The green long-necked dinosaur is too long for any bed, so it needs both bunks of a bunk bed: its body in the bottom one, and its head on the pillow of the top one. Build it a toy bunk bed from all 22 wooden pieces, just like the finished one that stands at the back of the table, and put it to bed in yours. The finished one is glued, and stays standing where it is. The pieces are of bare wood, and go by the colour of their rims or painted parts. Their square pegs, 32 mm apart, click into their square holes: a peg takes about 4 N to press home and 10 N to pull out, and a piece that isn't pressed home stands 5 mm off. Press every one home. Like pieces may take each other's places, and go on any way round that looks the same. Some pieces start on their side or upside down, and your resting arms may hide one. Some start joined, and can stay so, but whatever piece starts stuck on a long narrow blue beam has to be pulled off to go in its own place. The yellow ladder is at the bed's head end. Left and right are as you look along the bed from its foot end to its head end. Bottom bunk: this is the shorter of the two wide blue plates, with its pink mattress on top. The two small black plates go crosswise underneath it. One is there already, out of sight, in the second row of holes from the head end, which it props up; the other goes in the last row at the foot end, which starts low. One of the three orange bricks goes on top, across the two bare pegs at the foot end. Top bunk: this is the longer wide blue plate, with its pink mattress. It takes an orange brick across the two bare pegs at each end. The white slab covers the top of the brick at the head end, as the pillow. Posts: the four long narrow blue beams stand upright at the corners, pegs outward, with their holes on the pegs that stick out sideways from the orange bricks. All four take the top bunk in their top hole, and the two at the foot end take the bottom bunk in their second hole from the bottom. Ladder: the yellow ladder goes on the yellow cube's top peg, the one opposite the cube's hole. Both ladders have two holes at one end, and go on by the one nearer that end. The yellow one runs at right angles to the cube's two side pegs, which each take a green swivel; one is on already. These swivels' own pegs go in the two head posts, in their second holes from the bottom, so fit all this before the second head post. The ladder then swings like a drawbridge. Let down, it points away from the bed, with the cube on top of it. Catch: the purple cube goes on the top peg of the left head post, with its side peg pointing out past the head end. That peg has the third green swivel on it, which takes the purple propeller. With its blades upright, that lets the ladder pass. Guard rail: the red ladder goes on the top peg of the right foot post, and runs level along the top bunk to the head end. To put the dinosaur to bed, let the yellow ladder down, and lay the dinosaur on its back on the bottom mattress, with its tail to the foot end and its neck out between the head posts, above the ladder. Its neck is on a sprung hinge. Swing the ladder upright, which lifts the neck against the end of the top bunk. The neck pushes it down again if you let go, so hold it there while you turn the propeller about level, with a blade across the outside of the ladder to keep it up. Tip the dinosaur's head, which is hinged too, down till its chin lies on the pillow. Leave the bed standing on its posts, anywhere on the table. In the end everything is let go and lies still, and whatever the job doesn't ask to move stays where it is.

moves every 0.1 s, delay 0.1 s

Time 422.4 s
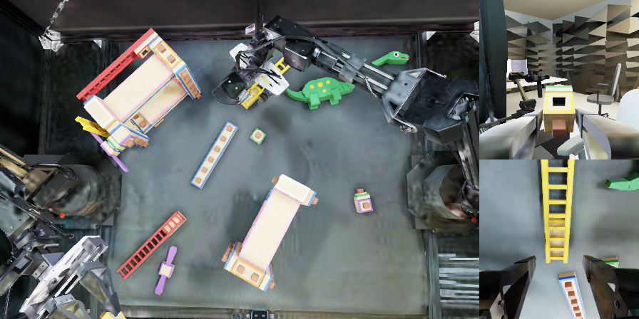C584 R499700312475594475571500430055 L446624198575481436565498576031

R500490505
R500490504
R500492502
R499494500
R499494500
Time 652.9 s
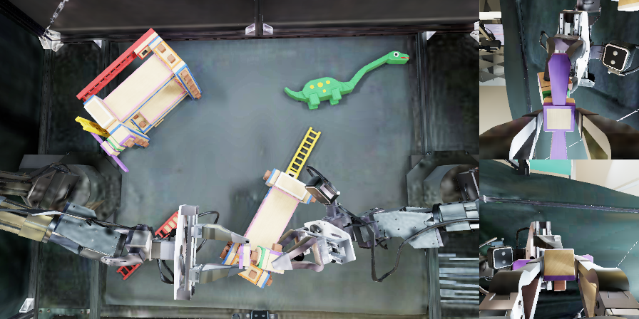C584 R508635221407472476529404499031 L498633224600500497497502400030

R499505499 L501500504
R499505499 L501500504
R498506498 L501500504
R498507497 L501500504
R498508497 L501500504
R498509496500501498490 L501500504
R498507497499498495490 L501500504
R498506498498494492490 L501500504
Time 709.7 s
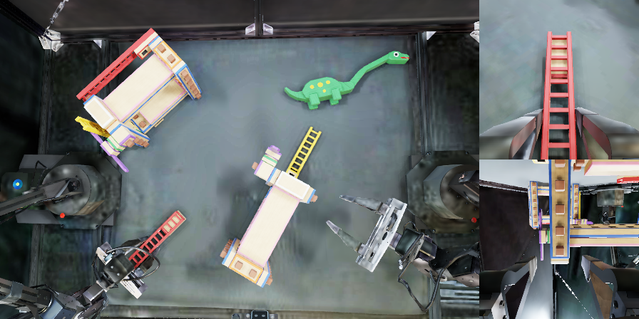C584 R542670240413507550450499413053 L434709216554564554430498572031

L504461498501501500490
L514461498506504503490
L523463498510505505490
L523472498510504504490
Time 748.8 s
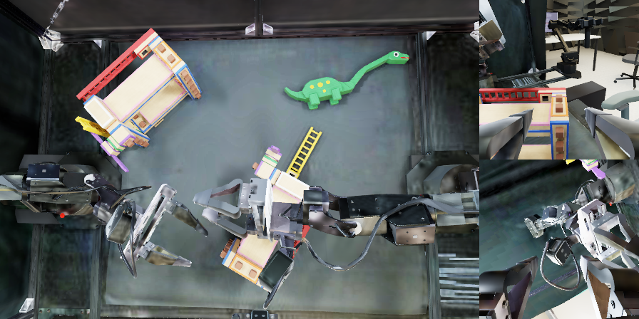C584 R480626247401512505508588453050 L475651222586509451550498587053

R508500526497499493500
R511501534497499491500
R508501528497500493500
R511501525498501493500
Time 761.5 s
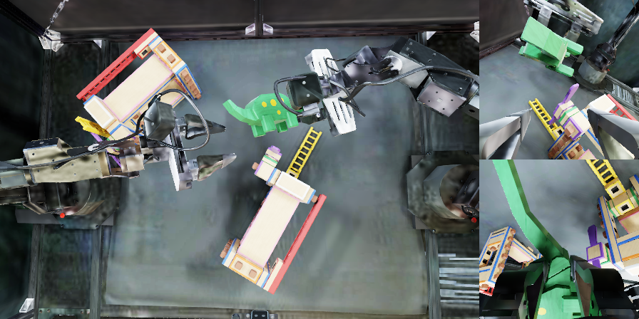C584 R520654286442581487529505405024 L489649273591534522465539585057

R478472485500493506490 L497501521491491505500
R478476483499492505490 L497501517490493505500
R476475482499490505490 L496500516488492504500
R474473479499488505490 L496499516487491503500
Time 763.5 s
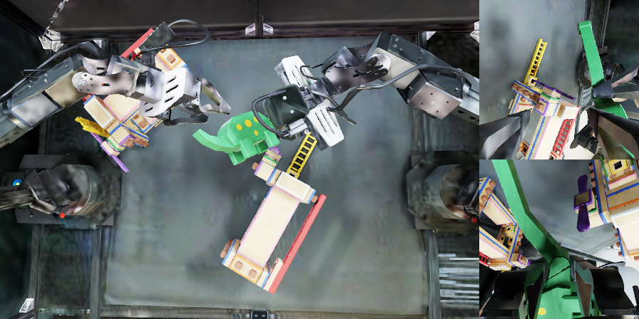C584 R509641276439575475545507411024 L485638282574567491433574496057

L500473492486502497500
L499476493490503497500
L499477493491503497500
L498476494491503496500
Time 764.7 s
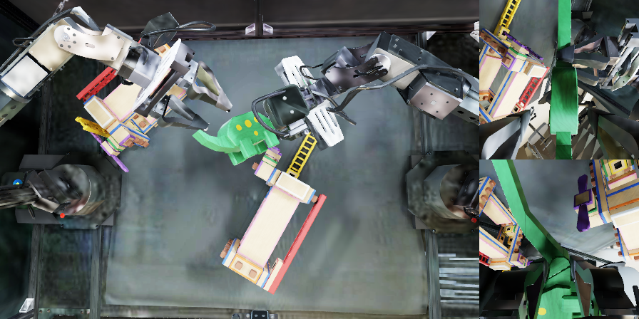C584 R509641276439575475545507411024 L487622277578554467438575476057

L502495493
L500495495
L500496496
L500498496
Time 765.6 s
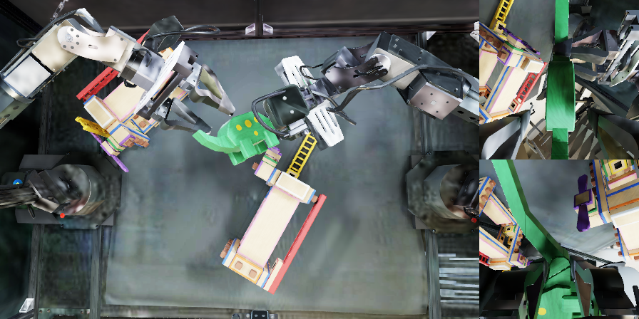C584 R509641276439575475545507411024 L488621276578552465439575476057

L499498499
hold
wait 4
L507505497
L514508495
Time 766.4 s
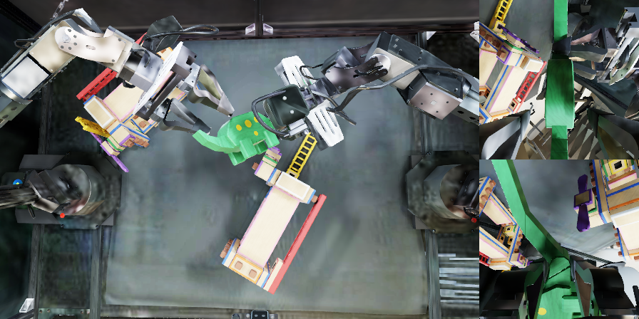C584 R509641276439575475545507411024 L488621275578552465439576476057

L513509496
L513511497
L512510498500499501500
L512511499
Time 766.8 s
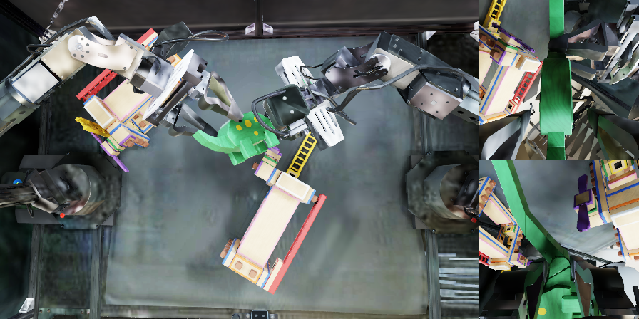C584 R509641276439575475545507411024 L492622273578551465440576477057

L511510498
L507509500
L507509500
L507509500
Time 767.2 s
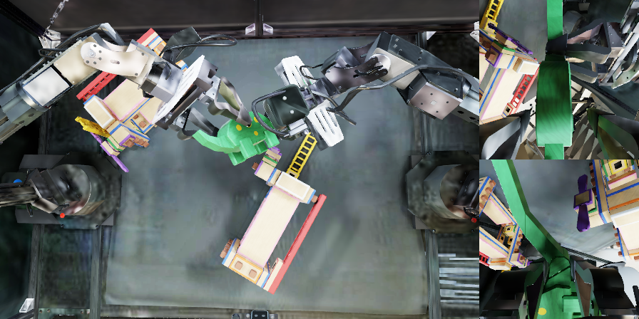C584 R509641276439575475545507411024 L495624272578551465440577477057

L508510500
L508510499
L506509500
L503507501
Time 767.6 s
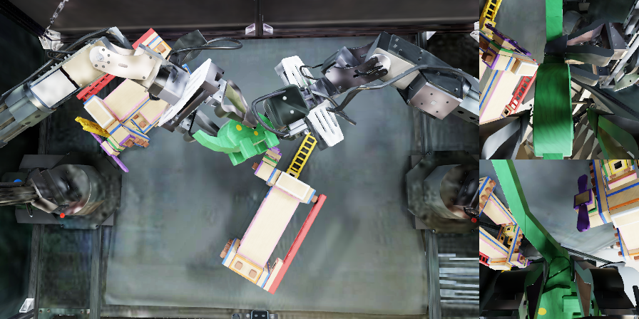C584 R509641276439575475545507411024 L497625271578551465440576477057

L502506502
L501506502
L501506502
L501506502
L501505502
L500504501500499501460
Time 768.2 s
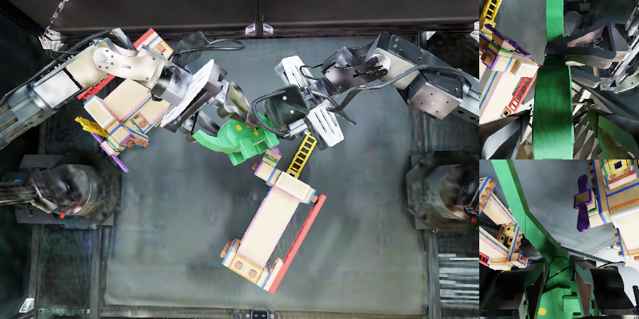C584 R509641276439575475545507411024 L498626271578552465439576477057

L500503501500499501460
L500502500500499500460
L500499500500499499467
L500499500500500500467
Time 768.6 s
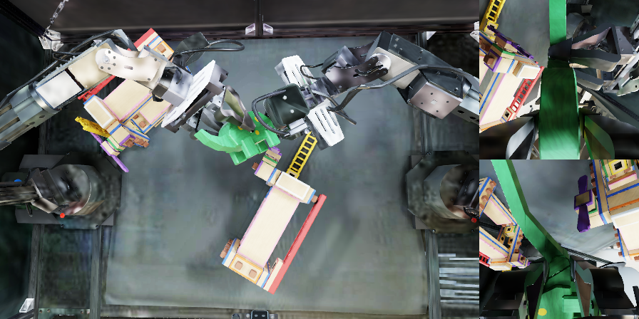C584 R509641277439575475545507411024 L498627272578552466439576476034

L499499500500500500467
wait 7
R500499500500501501524
R500500500500500500524
R500500500500500500520
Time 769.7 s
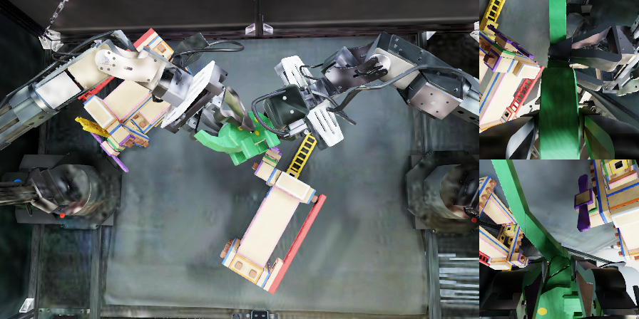C584 R508641276438575476545508411043 L497627271578552466439575476034

R502501500
R502501501
R502501501
R501501501
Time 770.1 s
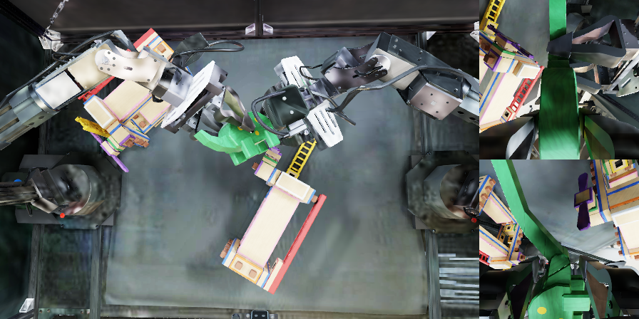C584 R508641276439575475545507411046 L497627271578552466439575476034

R509492504
R516482507
R521473510
R523470513
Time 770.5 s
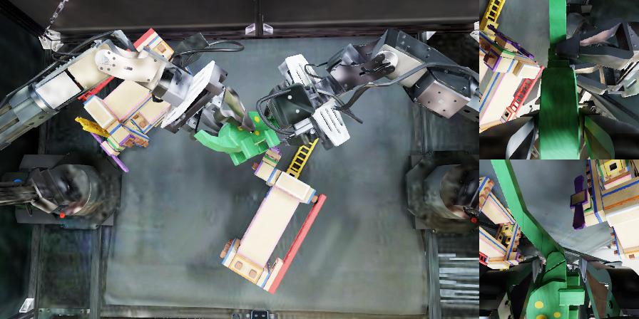C584 R512637277440576474546507411046 L497627271578552466439575476034

R516480509
R508489505
R502495501
R501498501
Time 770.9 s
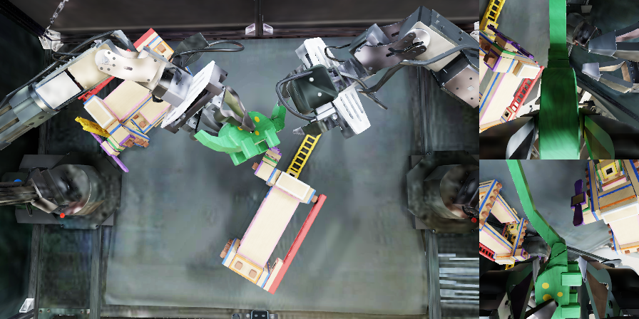C584 R516632279439575475545507411046 L497627271578552466439575476034

R500498501
hold
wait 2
R499495494503499506500 L499502497500507498490
R497490486507497511500 L497504494500514496490
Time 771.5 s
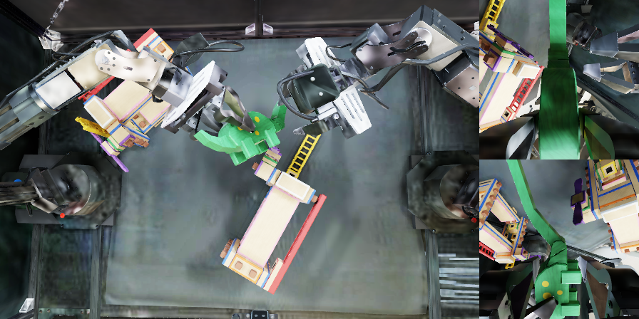C584 R516632279438575475545508411046 L497627271578552465439576477034

R497488480510496515500 L496505495500518494490
R497490475511495516500 L495504497499519493490
R498492474511496516500 L495502498499518490490
R498493476512496517500 L495501498498517489490
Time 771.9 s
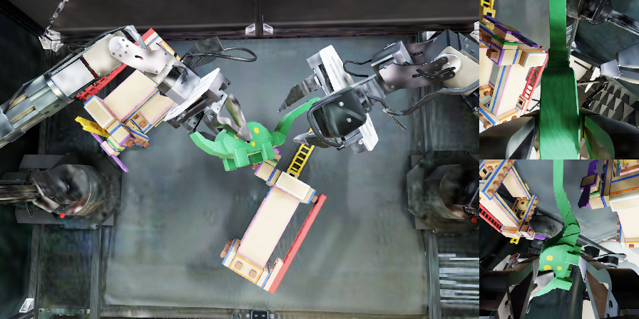C584 R515625273424562483545531416046 L495630268571546446442581493034

R499495478513497517500 L495501500498516487490
R501497479513498517500 L494501501497515486490
R502499482513499516500 L493501503497513484490
R503502484513500515500 L493501504496512484490
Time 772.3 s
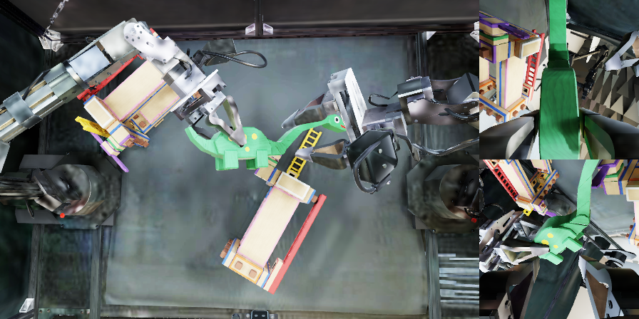C584 R516621267413547489538553424046 L493630267566536434454589501034

R503506487514501514500 L492503505496511483490
R504508489515502513500 L492503505495510482490
R504512492516503512500 L492503507495507481490
R505515495516504511500 L492504508495505481490
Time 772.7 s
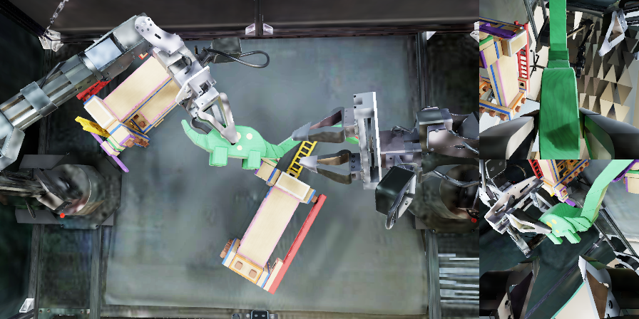C584 R518619264404528499522576439046 L491632269562518423477597504034

R505519498517506509500 L492503511495503480490
R506522500517507507500 L492503512495502479490
R507525502518508505500 L494501509496501486490
R508526503519509504500 L496499505497500494490
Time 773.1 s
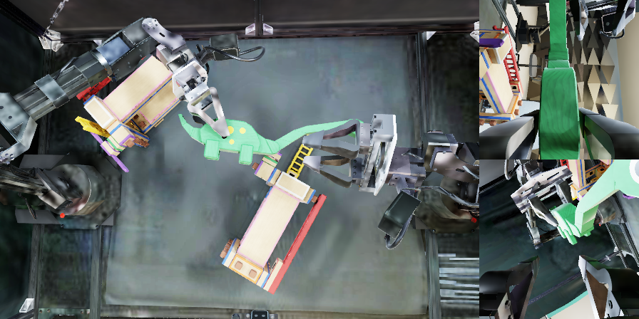C584 R521623264402514512507590457046 L488633272561502421499600501034

R511526505520509503500 L497499502
R513527505520509501500 L498499501
R508521503513506500500 L498499501
R508520502510506499500 L498499501
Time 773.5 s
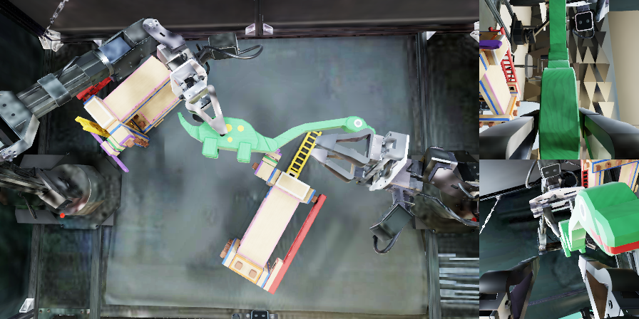C584 R526627267403504525498598478046 L488633272561500421500600500034

R508520502510505498500 L499499502
R508520502510505498500
R506518501508504498500
R501516501507503498500
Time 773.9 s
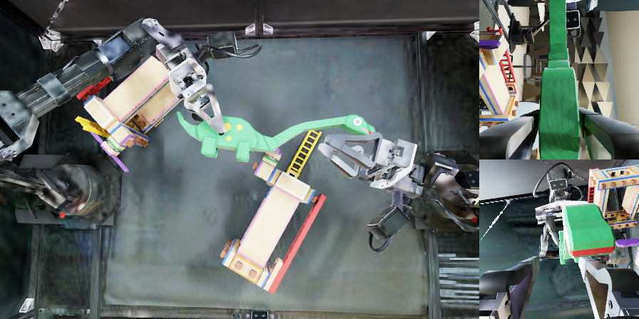C584 R529630269405500532496599488046 L488633272561499421501600500034

R497515502506502497500
R494515503506502497500
R492516503505502496500
R492516504505502497500
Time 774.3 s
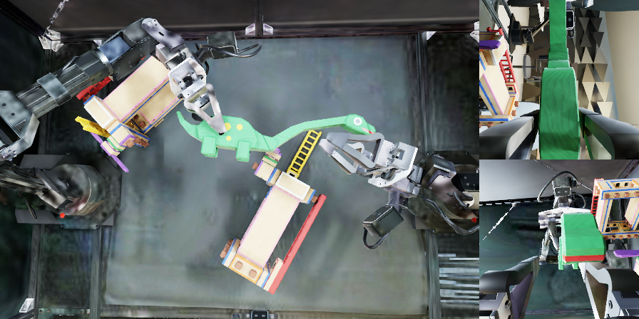C584 R529631271407497536495600496046 L488633273561499421501600500034

R493514502504501497500
R496513501502500497500
R497512499501499497500
R497512499
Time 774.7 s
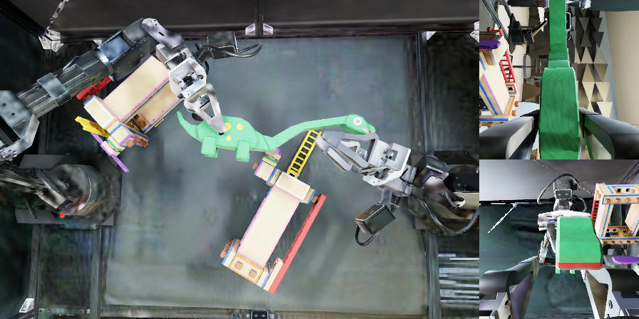C584 R528632271407496537495600499046 L488633273561499421501600500034

R497512499500500497500
R497512499500500497500
R498509499
R499505498
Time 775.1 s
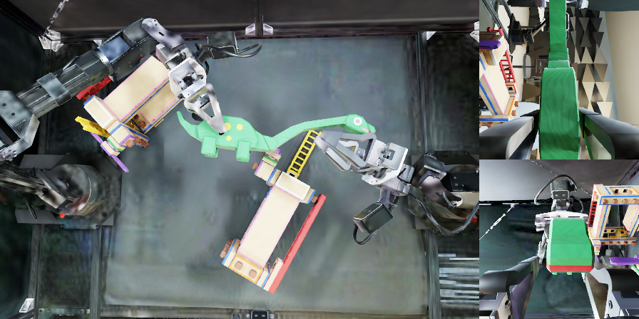C584 R528634272407497537497600499046 L488633273561499421501600500034

R499503498
R499501498
hold
hold
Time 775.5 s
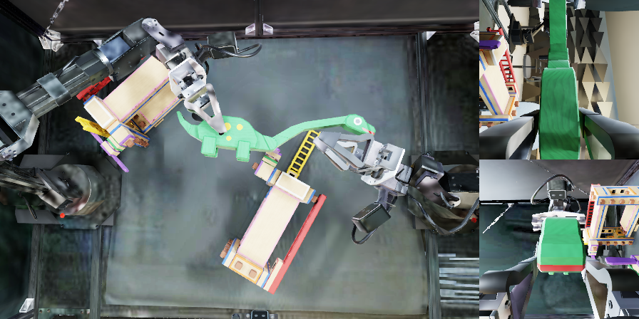C584 R528635271407498537498600499046 L488633273561499421501600500034

hold
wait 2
R491500504
R483501507501500501500
R484499508
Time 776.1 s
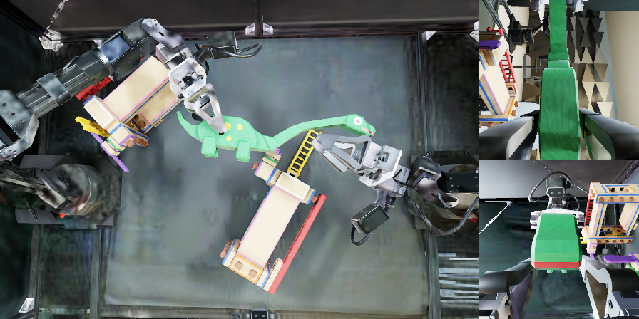C584 R525636271407499535498600499046 L488633273561499421501600500034

R486495509
R486494509
R487494509501501503500
R489493509501501503500
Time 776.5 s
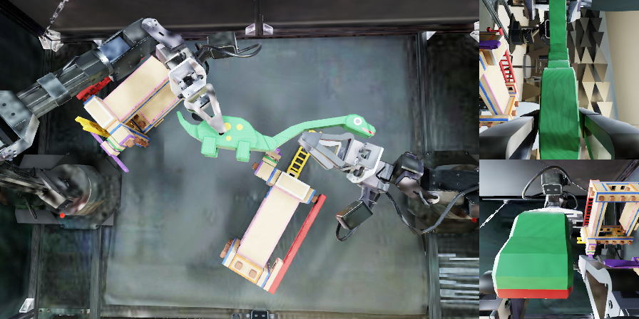C584 R521637272407498535498600500046 L488633273561499421501600500034

R492493507
R493493507
R493493507
R492493507
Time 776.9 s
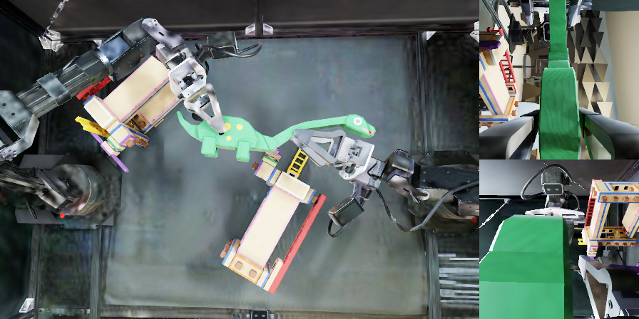C584 R518637274406497535498600502046 L488633273561499421501600500034

R492493508
R495493507
R498492506
R500492505
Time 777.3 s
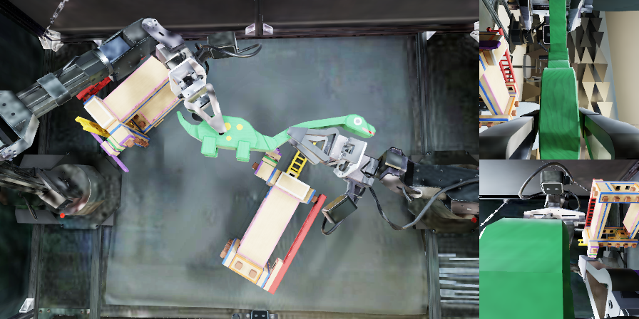C584 R515637275406497535498600502046 L488633273561499421501600500034

R500493504
R500494504
R500494504
R500495503499501502460
R500496503500501501460
R500498501500501501467
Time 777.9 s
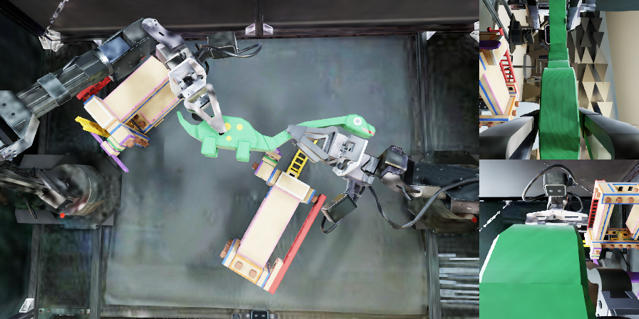C584 R515635275407495536495600502021 L488633273561500421500600500034

R500502501500500499480
R500501500500500499480
R500502500500500499480
hold
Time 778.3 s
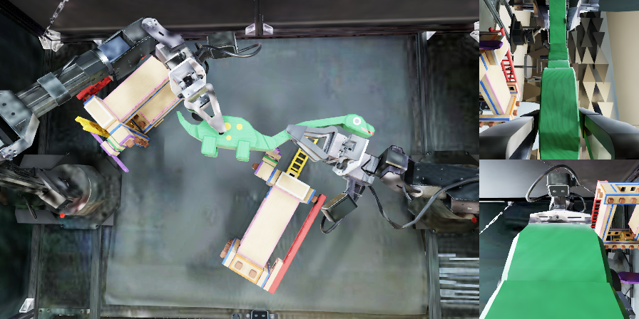C584 R515635276407495536495600501021 L488633273561500421500600500034

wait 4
L500499500500500500524
L500499500500500499524
L500500500500500500520
L499503499
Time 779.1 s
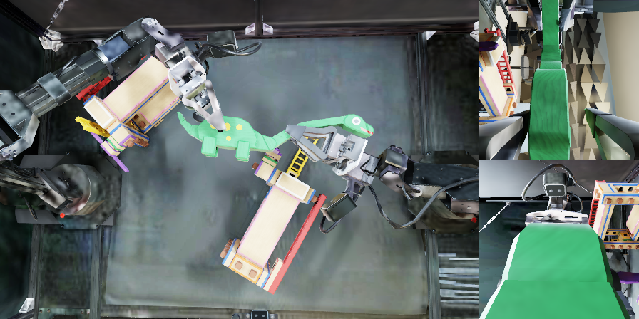C584 R515636275407497536497600501021 L488632273562498421502600498055

R501498500 L499504499
L499503499
L499502499
L494501508
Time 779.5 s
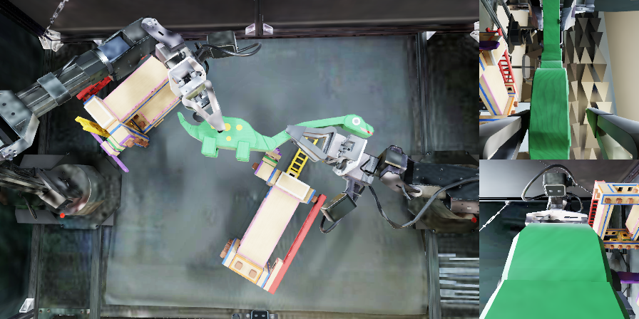C584 R515636275407497536497600501021 L488633273561499421501600499056

L489500514
L487501518
L491501516
L493502513
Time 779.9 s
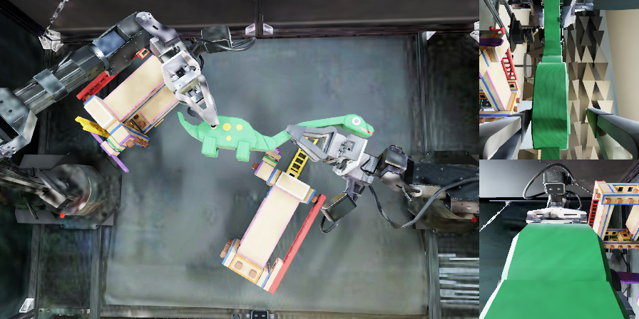C584 R515636276407496536497600501021 L484632276561499421501600500056

R500498500 L494503511
L494503512
L494504513
L495503512
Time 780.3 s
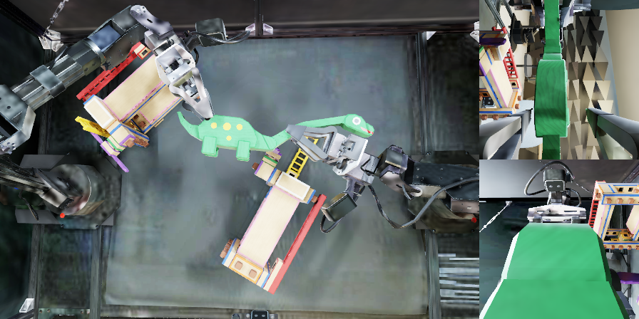C584 R515636276407496536496600501021 L482632279561500421501600501056

L495503511
L495503512
L496503510
L498503508
